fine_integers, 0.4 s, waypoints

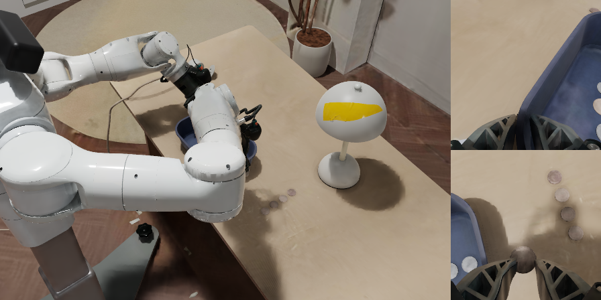R 473 -128 92, 30 -8 -95, -25 -97 0, 23. L 560 130 47, 38 -60 -71, -83 -56 4, 11. Camera -43 -792 1086, 38 55 -74, 82 -57 0
47334,-12839,9180,30396,-3833,4755,2308,56011,12965,4705,22980,-11956,9260,1067

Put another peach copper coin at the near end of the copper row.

45576,-18798,7697,30650,-2512,4934,1614,56011,12962,4705,22996,-11952,9244,324
